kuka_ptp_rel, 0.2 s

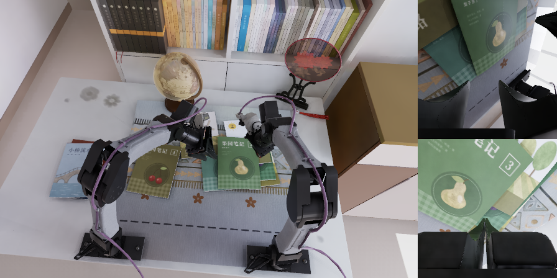R joints 10 103 77 -48 -9 -30, 357 -207 93, 24 20 -95, 65 -76 0, 0. L joints -29 111 82 -32 33 -32, 323 -25 110, 8 -67 -74, -13 -74 66, 45. Camera -100 -35 966, 50 2 -87, 7 -100 2

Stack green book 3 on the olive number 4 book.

R: PTP_REL {A1 0.00, A2 -0.13, A3 -0.18, A4 0.04, A5 0.06, A6 0.09}
L: PTP_REL {A1 0.96, A2 0.88, A3 0.17, A4 0.82, A5 1.69, A6 -1.97}
L: GRIP(46.2)
